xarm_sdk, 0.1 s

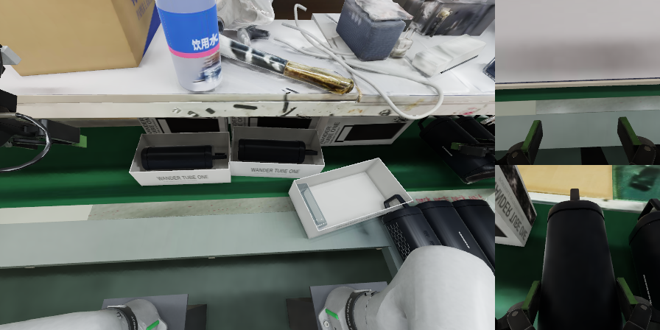R 500 -843 138, 76 13 -64, 18 -98 1, 88. L 344 357 383, 47 0 -88, 0 -100 0, 90. Camera 72 0 700, 54 -4 -84, -5 -100 2
right.set_servo_cartesian([499.9, -842.7, 138.0, 179.0, -50.5, 11.1])
right.set_gripper_position(822)
left.set_servo_cartesian([343.7, 356.7, 383.0, 179.7, -27.9, 0.3])
left.set_gripper_position(844)

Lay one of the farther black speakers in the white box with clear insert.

right.set_servo_cartesian([497.6, -835.0, 156.4, 179.3, -53.4, 11.5])
right.set_gripper_position(443)
